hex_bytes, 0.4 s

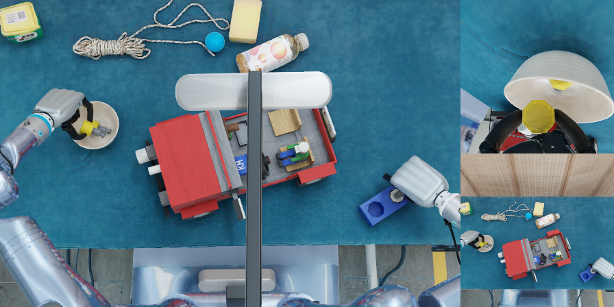R 394 1296 241, -23 94 -24, -74 0 68, 32, tips -32 98 113, -52 122 134, -53 87 95, -55 85 65, -70 83 53. L -333 1270 381, 57 76 -33, 26 21 94, 29, tips 21 100 116, 44 120 138, 38 76 82, 48 75 63, 62 70 51. Camera 1346, 0 97 25, 100 0 0

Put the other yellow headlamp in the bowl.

8477FF85280F8047FBFFF8268187BB81777D7CE80080080080080080080080080084A81F8657ED7F58028598117EB82780483F810800800800800800800800800800
